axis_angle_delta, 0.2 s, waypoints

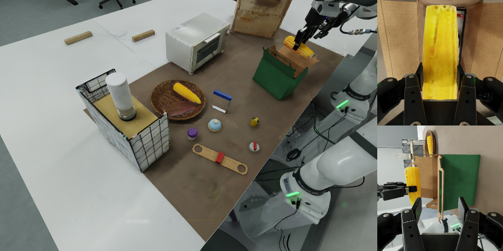R 374 -281 241, 24 90 -35, -8 -35 -93, 56. L 389 -29 253, 0 1 -100, 20 98 1, 45. Camera 241 956 716, 35 -45 -82, -73 -68 6

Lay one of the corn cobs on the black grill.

right position: -0.5 0.5 -0.1; rotation: 0.67 0.23 0.71 1.9; gripper: 5.6
left position: 0.1 -0.7 -1.1; rotation: -0.26 0.22 -0.94 2.1; gripper: 0.5
